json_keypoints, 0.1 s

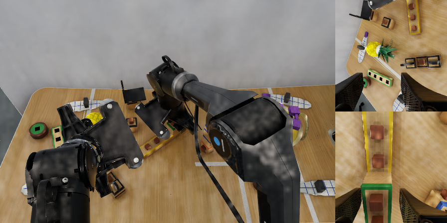R 378 20 38, 12 -12 -99, 77 64 2, 50. L 206 192 210, 59 11 -80, -69 -44 -58, 49. Camera -51 43 661, 60 0 -80, 0 -100 0
{"right": {"points": [363.6, 34.8, 156.0, 351.0, -2.0, 37.3, 404.8, 42.5, 38.3]}, "left": {"points": [134.6, 178.2, 305.6, 181.7, 176.5, 189.9, 229.7, 206.6, 229.7]}}

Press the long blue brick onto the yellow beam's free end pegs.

{"right": {"points": [352.3, 42.5, 182.7, 339.7, 8.6, 62.9, 395.3, 52.5, 65.6]}, "left": {"points": [134.6, 178.3, 305.6, 181.4, 176.2, 189.7, 230.0, 206.7, 230.0]}}
